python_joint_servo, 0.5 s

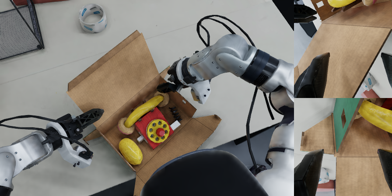R joints -85 -63 60 6 -77 -64 8, 333 -100 95, 33 37 -87, -58 80 12, 57. L joints -75 84 -72 2 42 -46 11, 295 102 118, 33 -78 -53, 17 60 -78, 54. Camera 94 45 674, 34 -13 -93, -36 -93 0
right.servo_j([-1.479, -1.094, 1.051, 0.100, -1.340, -1.124, 0.143])
right.gripper.move(0.057)
left.servo_j([-1.310, 1.474, -1.249, 0.039, 0.734, -0.803, 0.200])
left.gripper.move(0.054)

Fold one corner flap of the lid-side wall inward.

right.servo_j([-1.880, -0.805, 1.605, 0.467, -1.968, -0.934, -0.721])
right.gripper.move(0.058)
